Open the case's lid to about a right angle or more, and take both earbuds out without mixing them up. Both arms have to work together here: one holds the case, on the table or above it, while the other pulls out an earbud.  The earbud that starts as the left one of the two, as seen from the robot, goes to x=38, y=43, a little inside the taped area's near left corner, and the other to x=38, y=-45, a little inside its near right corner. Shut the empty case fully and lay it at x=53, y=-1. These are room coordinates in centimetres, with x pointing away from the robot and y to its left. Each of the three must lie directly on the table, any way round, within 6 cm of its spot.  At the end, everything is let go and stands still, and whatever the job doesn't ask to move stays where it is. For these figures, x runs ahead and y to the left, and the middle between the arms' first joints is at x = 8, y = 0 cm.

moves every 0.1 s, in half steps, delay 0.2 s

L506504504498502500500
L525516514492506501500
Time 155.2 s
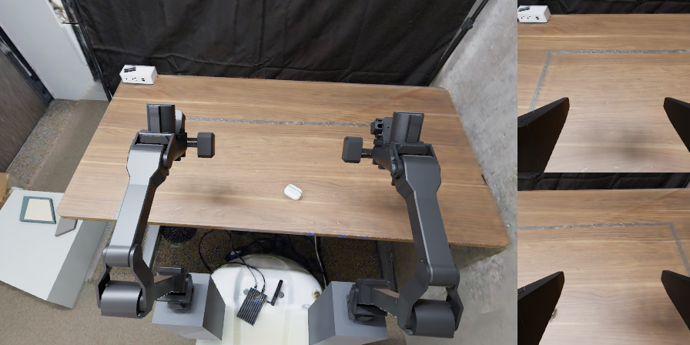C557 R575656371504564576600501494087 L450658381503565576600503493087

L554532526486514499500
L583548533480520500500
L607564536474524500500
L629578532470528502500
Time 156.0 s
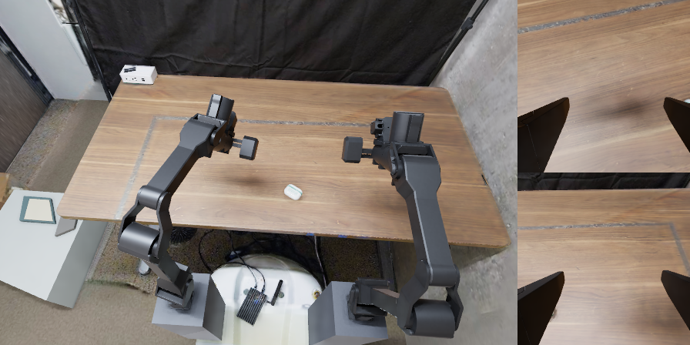C557 R575656371504564576600501494087 L488682390518586548593501463087

L641612457473528516500
L620604448477524516500
L596592448481520514500
L569570456487516511500
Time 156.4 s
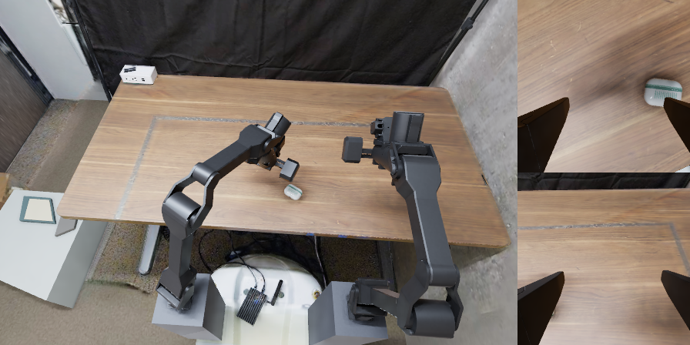C557 R575656371504564576600501494087 L517706381516595527584501445087

L540540473493510507500
L517514489
hold
hold
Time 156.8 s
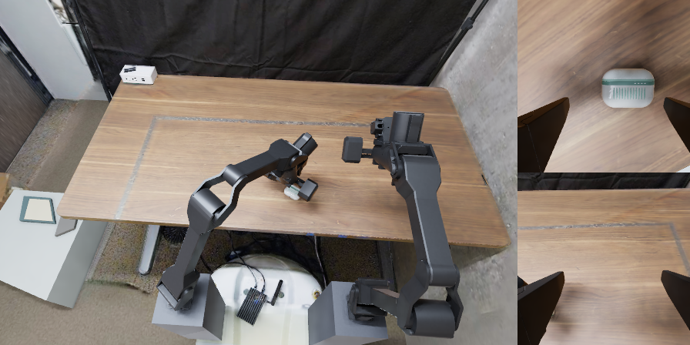C557 R575656371504564576600501494087 L526715375513597519579502439087

hold
hold
R496504498500498500460 L508510497
R490506499498496500460 L513518491
R488508497496494500474 L517522489
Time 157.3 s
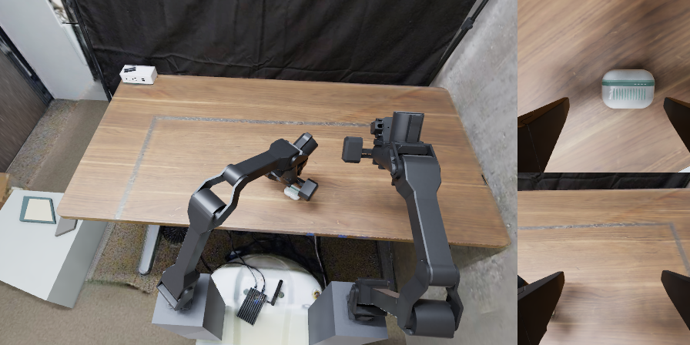C557 R575656371504564576600501494072 L526716375513597519579502439087

R488506497498494500500 L517522489
R486508497498492500511 L512522497
R484510497498492498500 L504528504
R484510497498492498500 L502530506
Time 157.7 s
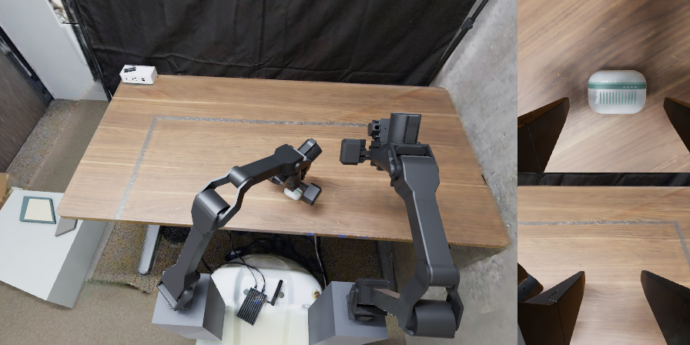C557 R572657371501566575600501498044 L530720373513597519579502439087

R482512495496492498500 L502522504500498500487
R480512496496490500500 L502514504500498500487
R478514496496488500500 L502506502500500500471
R475516494496488500500 L502504500500500500477
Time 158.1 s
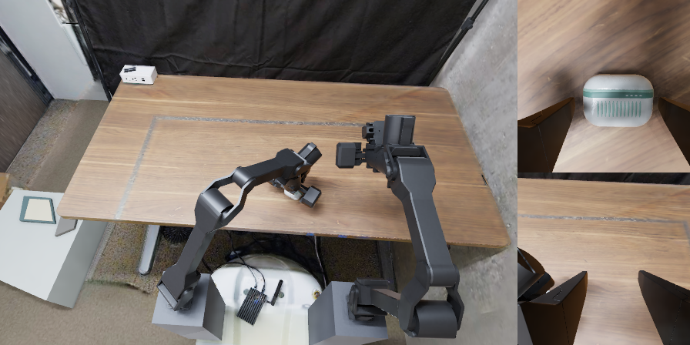C557 R569659370497567574600500504045 L530724374512597519580502440070

R475516494496488498500 L502500500500500500485
R477516494496488498500 L500500500500500500492
R477514494496488498500 L500498500500500500492
R476514496498488500500 L498502500500500500492
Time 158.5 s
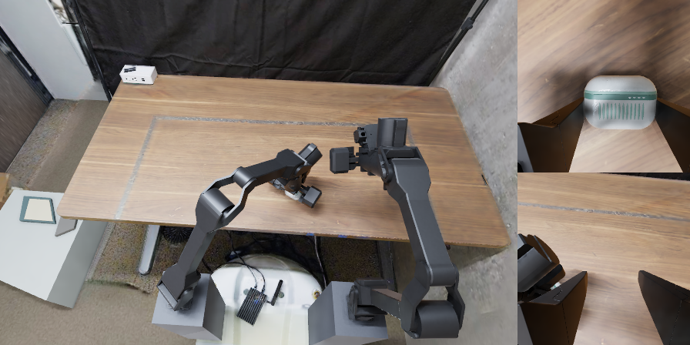C557 R564662368491569571599499513045 L530725374512597519580502440056

R476514496498488500500 L500488500
R477516494496490498500 L500476500
R486508497498494498500 L500480500
R486510497498492500500 L498478500509506491490
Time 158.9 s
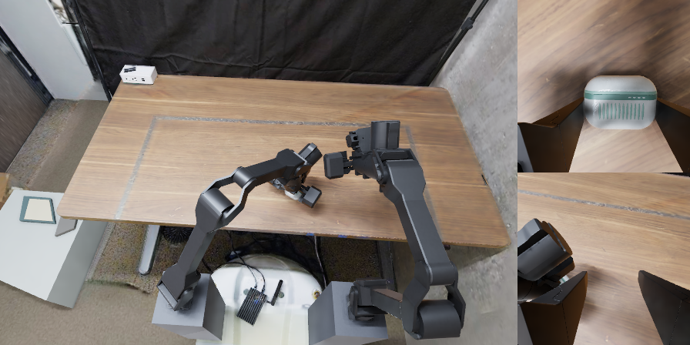C557 R560665367486571569598500520045 L530723374512597519580502440056

R482514495496490500500 L496474498519512482490
R486510497498494500500 L498482498513510487490
R486510497498492500500 L498480498513510487490
R482512495496490500500 L496474498519512482490
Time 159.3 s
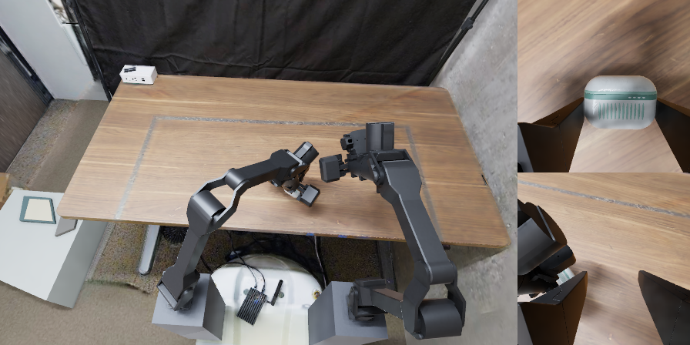C557 R557667367483572567597500525045 L530719374520595526577501436056

R475514494496488498500 L494470496524514480490
R475516494496488498500 L494468498524516480490
R478516496496490500500 L494470496524514480490
R478516496496488500500 L496470496526514480490
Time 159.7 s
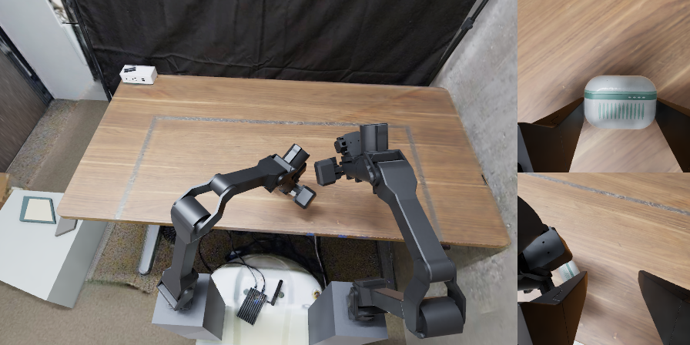C557 R553669365478574564595500532045 L529714374534587536571502429056

R477514494496488500500 L496470498529514482490
R475514494496488498500 L496470498527514484490
R476512496498488498500 L494470498527512484490
R476510496498488500500 L494470496529512484490
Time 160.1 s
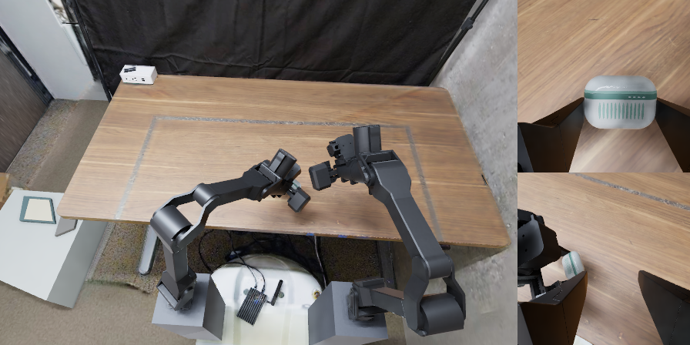C557 R549672364474575561592501539045 L528709374547575546565506424056

R477508494496488500500 L494472496529512486490
R478506496496490500500 L496472496531512485490
R477504494496488500500 L496472496531510485490
R475504494498488498500 L494472496531508487490
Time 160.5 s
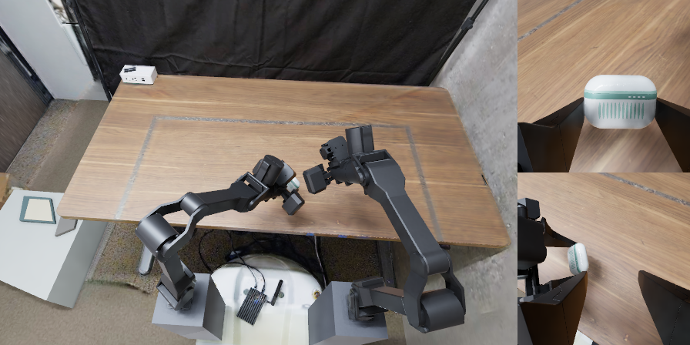C557 R544674363469577556588502547045 L527703373560558555559515420056

R475502494498488498500 L494470496531508487490
R478502496498488500500 L496470496531510487490
R474488496496486500500 L492460495531508489490
R465476493494482500500 L487446493533506489490
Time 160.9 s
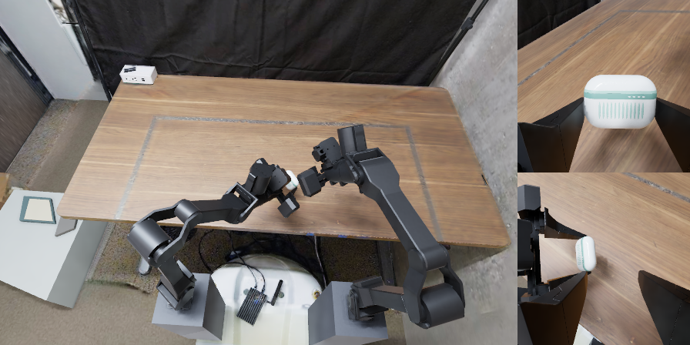C557 R539674362465578552584502554045 L526697373568540562556527421056

R459464489494480498500 L483434491533506489490
R455462490494478498500 L481428489533506489490
R453462490494476500500 L479424490533504489490
R455460490494476500500 L479424488533504491490
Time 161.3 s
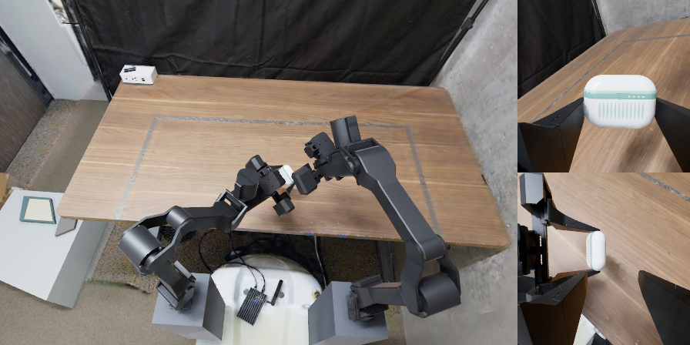C557 R533669361460580545578504563045 L523686372572523565555539426056

R461462491496480500500 L481426487533504491490
R467464491496484500500 L483430489535502491490
R482470495498490500500 L495438490535500491490
R494470498 L507442487534500493490
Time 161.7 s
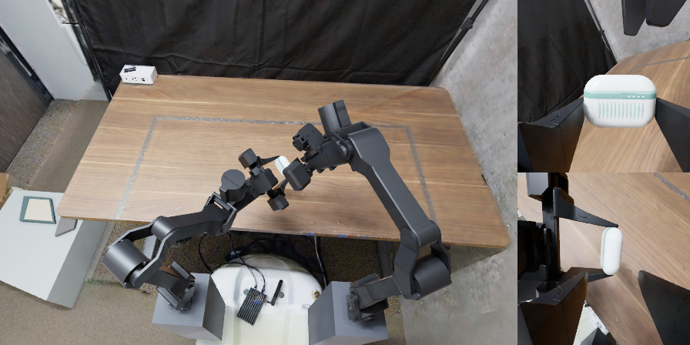C557 R525661359453581535567507574045 L520672370575503566555552435056

R500474500 L511450489520502496490
R500478500 L511458493506500500490
R500488500 L508474495
R500496500 L502490498
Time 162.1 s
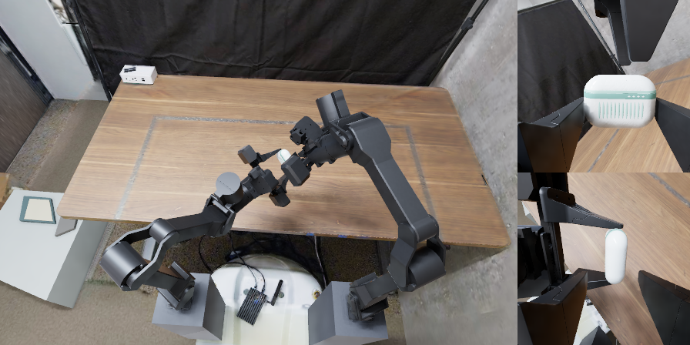C557 R523656358452581533565507576045 L521661368575488565557561445056

hold
hold
hold
hold
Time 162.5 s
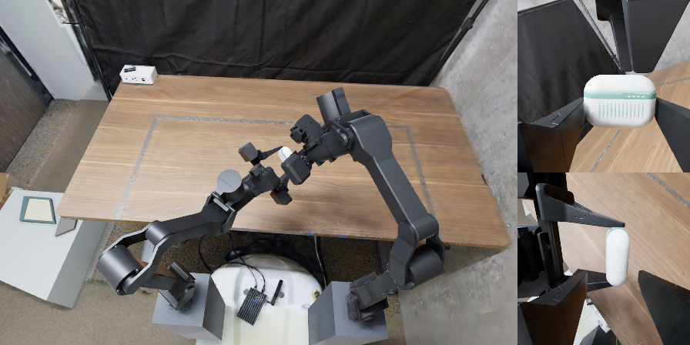C557 R523655358452581533565507576045 L521659367575489565557561445056

R495506508500500500483
R489514515500500500483
R489520519500500500494
R499512516500500500509
R507506513
R507500507
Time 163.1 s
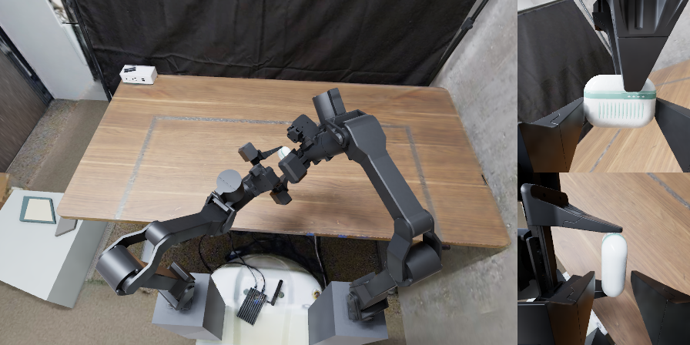C557 R522658361452581533565507576027 L521659367575489565557561445056

R504498504
R506496502
R508492499
R512490499
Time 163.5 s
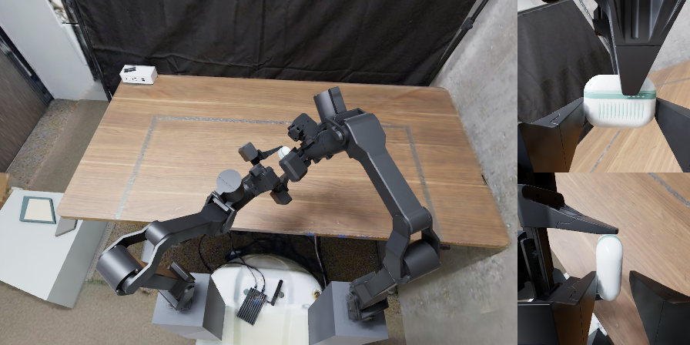C557 R522657362451581532564509576029 L521658367575488565557561445056

R514488501
R514490503
R514490505
R512492505
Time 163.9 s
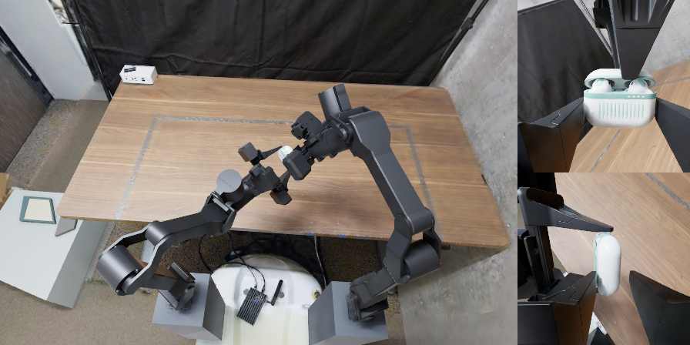C557 R525655362452581533565508576029 L521659367575489565557561445056

R512494505
R508496503
R502496498
R499496490
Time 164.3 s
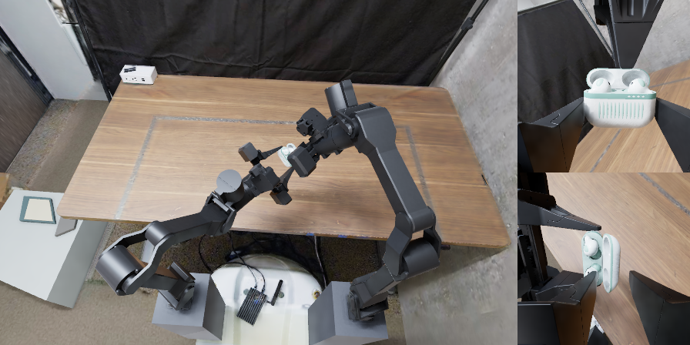C557 R528654363452581533565507575029 L521658367575489565557561445056

R499496488
R499496488
R499498492
R500500494500502500490
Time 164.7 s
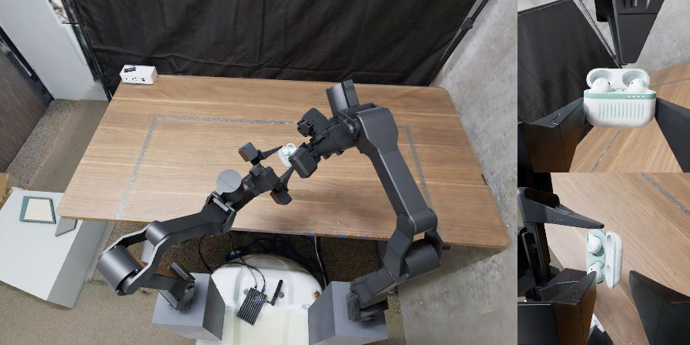C557 R527653362452581533565507576029 L521658367575489565557561445056

R498502494500502500490
R495504492
R495504492
R495504492
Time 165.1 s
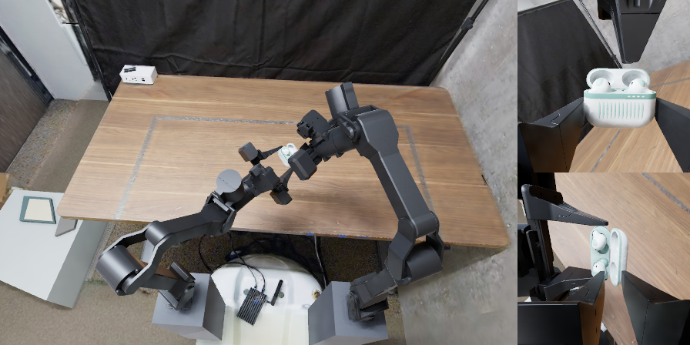C557 R527653360452581533565507576021 L521658367575488565557561445056

R495504492
R495502492
R495504492
R495504492
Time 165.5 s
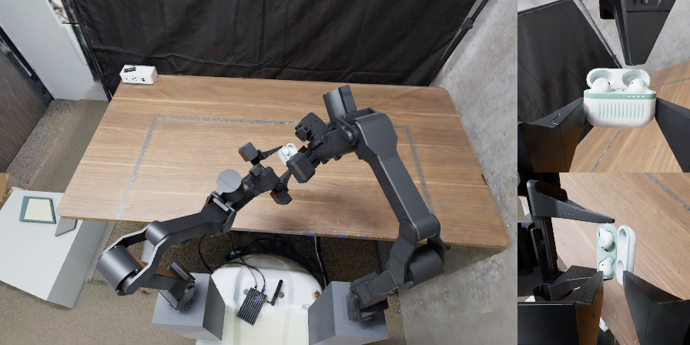C557 R526654359452581533565507576017 L521658367575488565557561445056

R498504494
R498502496
hold
hold
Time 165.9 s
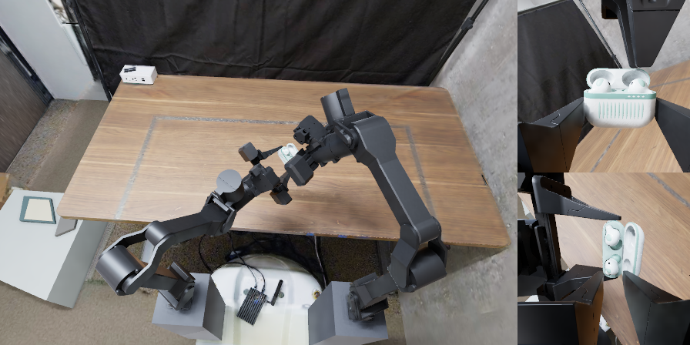C557 R525655358452581533565507576017 L521658367575488565557561445056

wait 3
R498502500
R496506502
R496508502
R496508502
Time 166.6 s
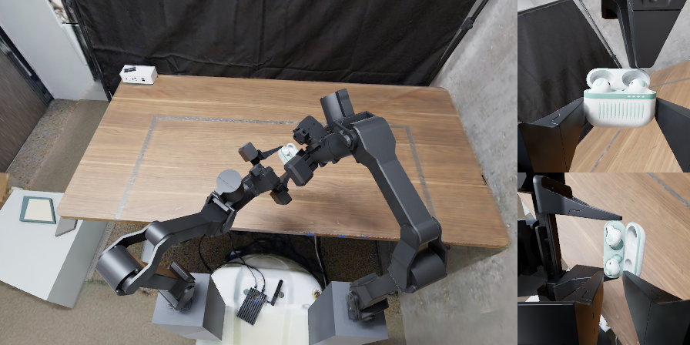C557 R525655358452581533565507576017 L521658367575489565557561445056

R494508502
R496506502
R496506500
R496508502
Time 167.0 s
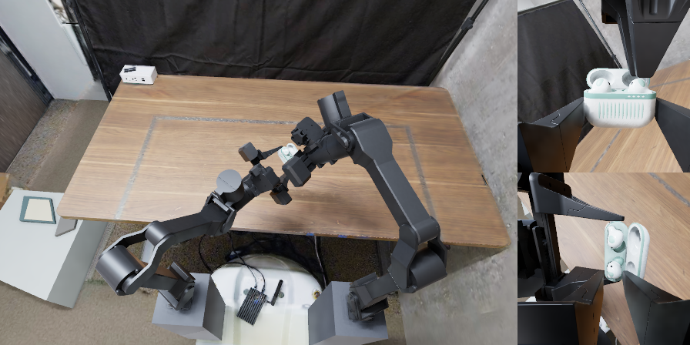C557 R524656358452581533565507576017 L521658367575489565557561445056

R496510502
R496510504
R496508504
R496508502
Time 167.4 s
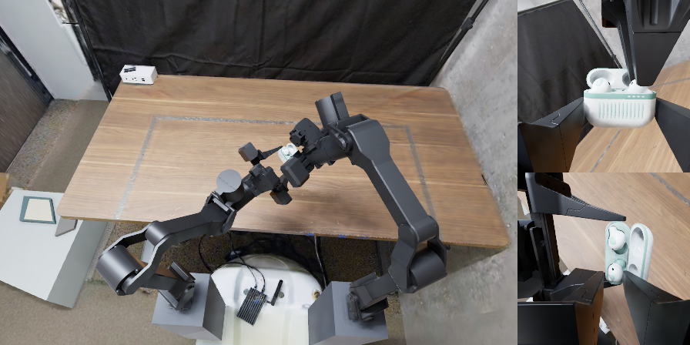C557 R523658358452581534565507576017 L521658367575488565557561445056

R498504500
hold
hold
hold
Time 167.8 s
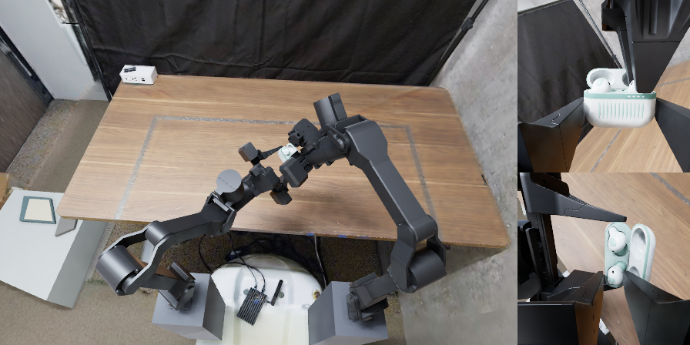C557 R523658359453581534565507575017 L521658367575488565557561445056

hold
R498500500498500500492
R500500500498500500492
hold
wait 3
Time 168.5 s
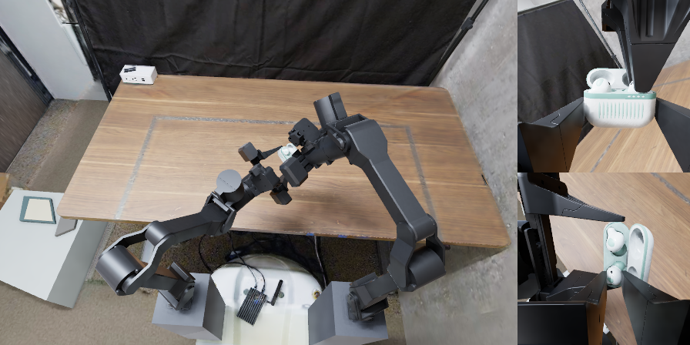C557 R523658359453582533566507575011 L521658367575488565557561445056

R506494498
R509486493
R530448478
R549412466
R536434475 L500504500
R511478491
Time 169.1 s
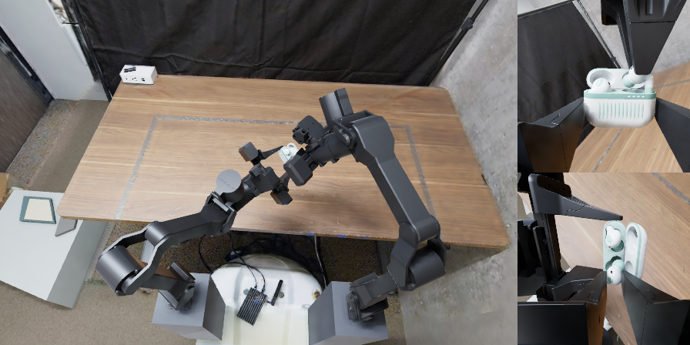C557 R528649355453582532566508575011 L521658367575488565557561445056

hold
hold
hold
R509504507502504500500
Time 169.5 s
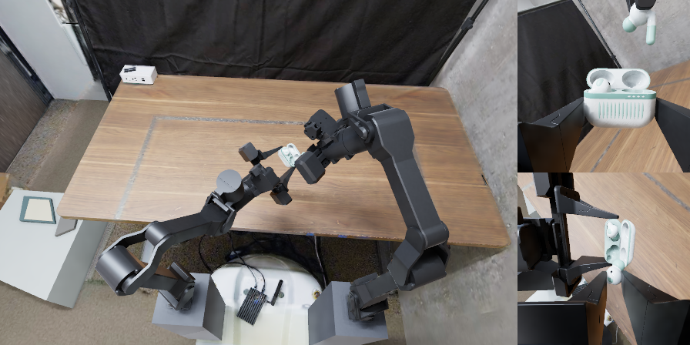C557 R530647354452582533565508576011 L521658367575488565557561445056

R526520530500514498500
R554544554498526496500
R588566575498540496500
R621586583498552496500
R649602578496560494500
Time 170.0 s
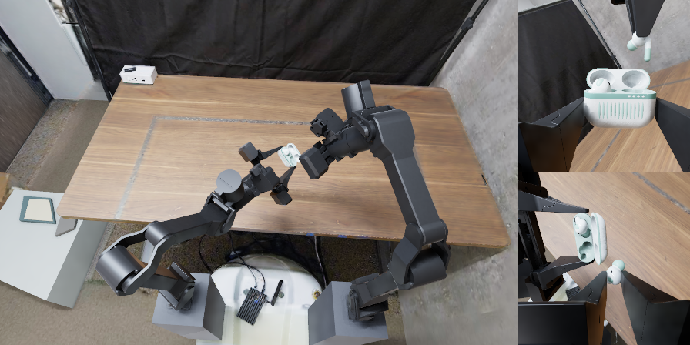C557 R539654363460583539577507564011 L521658367575488565557561445056

R674618562494566494500
R694626537496570494500
R699632504496572496500
R696630470496572496500
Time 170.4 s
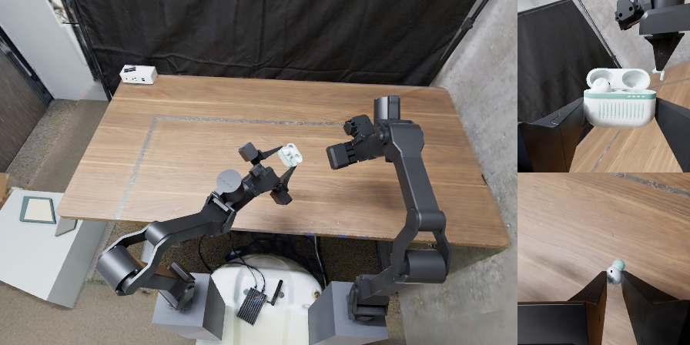C557 R572677376484585550597505524011 L521658367575488565557561445056

R682622441496570496500
R656612423496564496500
R626598416496556498500
R596580418496548498500
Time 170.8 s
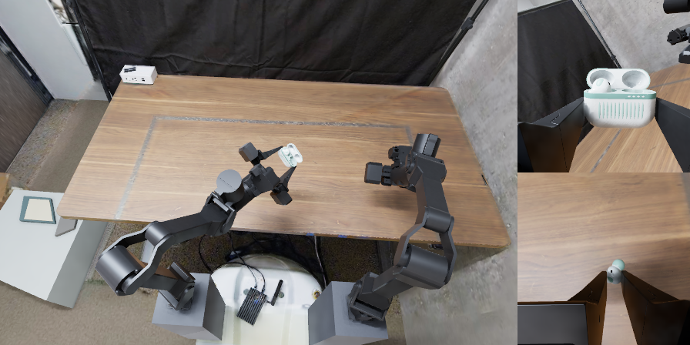C557 R604699369508587549598502481011 L521658367575488565557561445056

R565558431498536498500
R537534457498522498500
R515514483500508500500
R502502498
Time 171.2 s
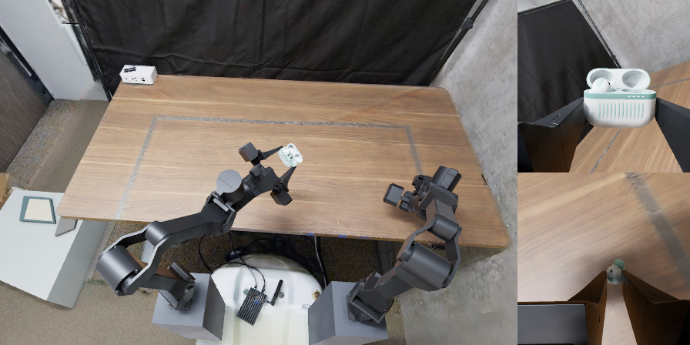C557 R622714354524587542587500451011 L521658367575488565557561445056

hold
hold
hold
hold
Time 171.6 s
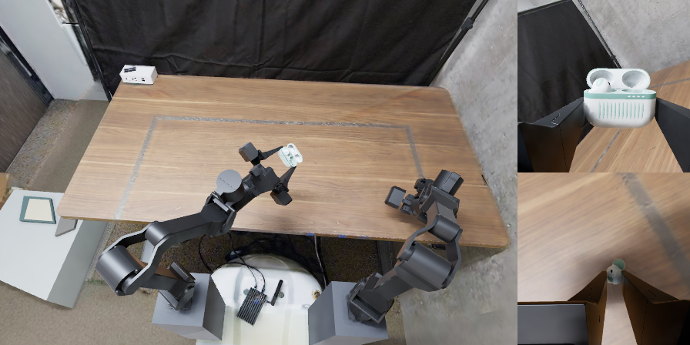C557 R622714354524587543587501451011 L521658367575488565557561445056

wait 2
R500502500
R500506500
R500510500
R500510500
R500512498
R500510498
R500510500
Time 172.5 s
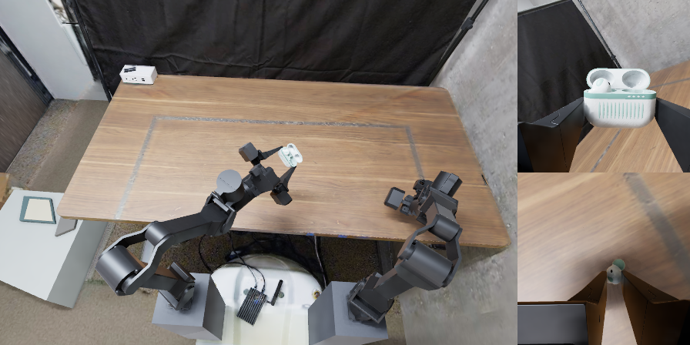C557 R622716354524587543587501451011 L521658367575488565557561445056

R500510500
R500510500
R500510500
R500508502
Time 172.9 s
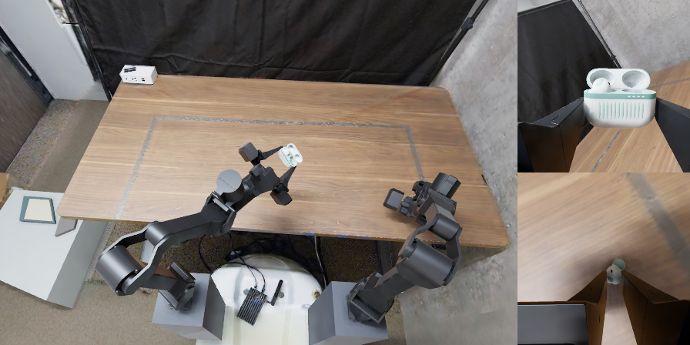C557 R622718354524587543587501451011 L521658367575488565557561445056

R500500500
R500500500
hold
hold
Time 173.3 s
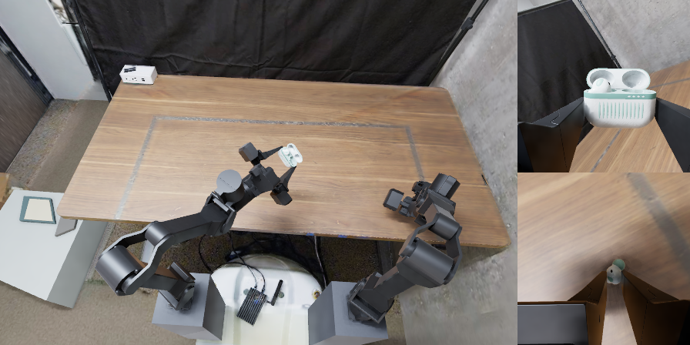C557 R623718354524587543587501451011 L521658367575488565557561445056

R500502500500500500519
R500502500500500500519
R500502498500500500512
hold
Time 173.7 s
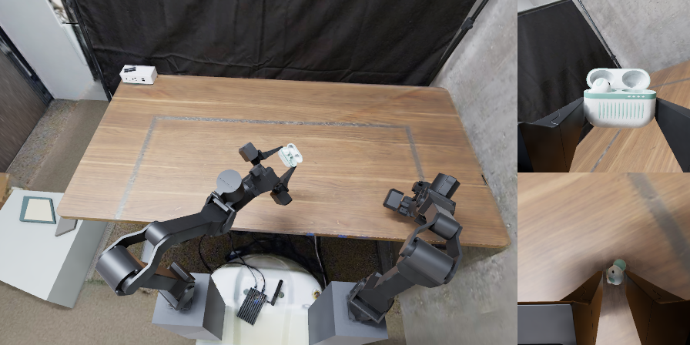C557 R623718354524587543587501451026 L521658367575488565557561445056

hold
hold
hold
R500484502
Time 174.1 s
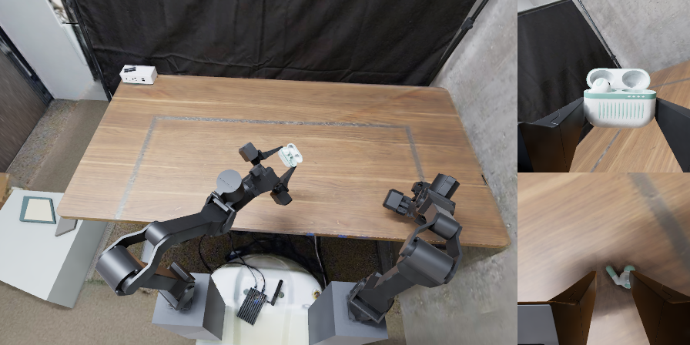C557 R623718354524587543587501451029 L521658367575488565557561445056

R500468500
R462450503502488500500
R424444506502476500500
R404440510502468502500
R406440509502466502500
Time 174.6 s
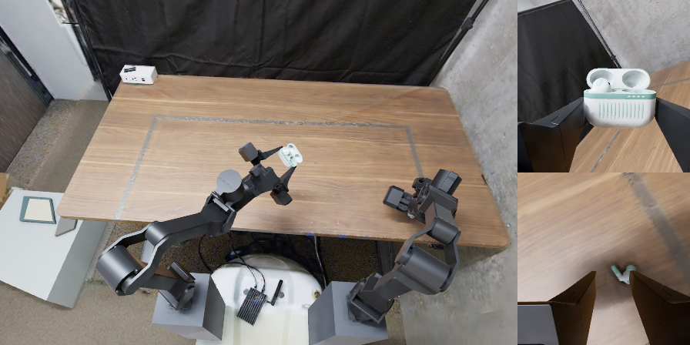C557 R616710355520587546590501457029 L521658367575488565557561445056

R408440509504466502500
R406440508504466500500
R406440508502464500489
R406440508502462502489
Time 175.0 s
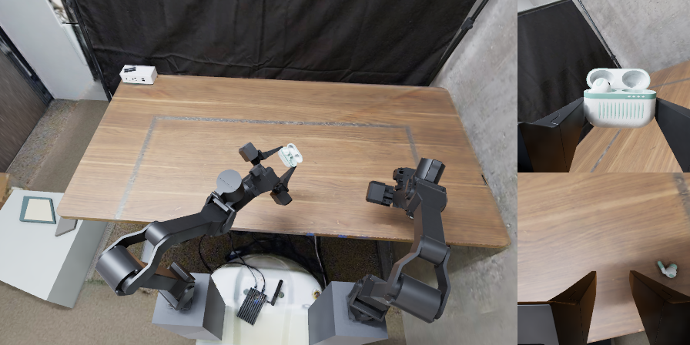C557 R597698356508586551598503480029 L521658367575488565557561445056

R406440508502462502500
R406440508502462502506
R406440508502462502500
R408440507502462502500
